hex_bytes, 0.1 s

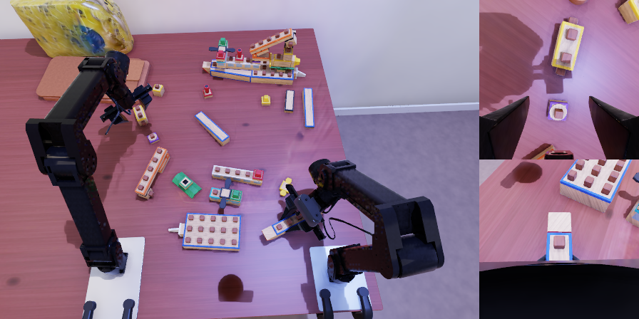R 127 815 222, -62 72 -32, -45 1 89, 31. L -336 748 563, -1 98 20, 78 -12 61, 61. Camera 851, 0 88 47, 100 0 0

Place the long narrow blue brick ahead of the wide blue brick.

7E17FF81F800800800FFF87182B8398078218844CE
